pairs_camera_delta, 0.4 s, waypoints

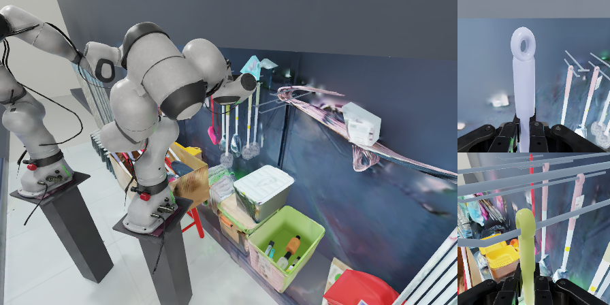R -4 -271 1114, -23 -1 97, 97 -10 22, 16. L -420 -501 1203, 72 -4 69, 65 38 -66, 12. Camera 1408, 0 -87 -50

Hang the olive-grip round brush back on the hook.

R: position x=+42 y=-15 z=+35 rotation rx=+0.4 ry=+1.1 rz=-1.0 grip=-16 | L: position x=+0 y=+0 z=+0 grip=-12
